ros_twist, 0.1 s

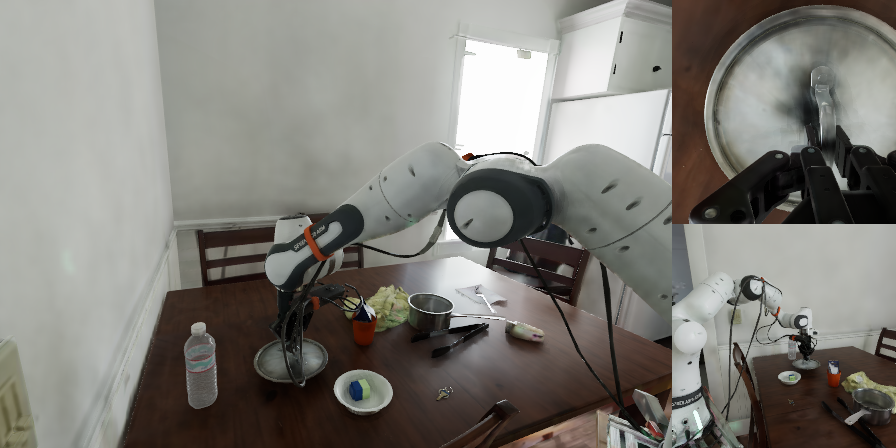R 734 27 78, 0 -1 -100, 6 100 -1, 12. Camera 189 564 582, 59 -77 -23, -79 -61 3

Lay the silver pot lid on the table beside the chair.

twist: {linear: {x: 0.003, y: 0.001, z: -0.041}, angular: {x: 0.00, y: 0.00, z: 0.00}}
gripper: {position: 0.000}
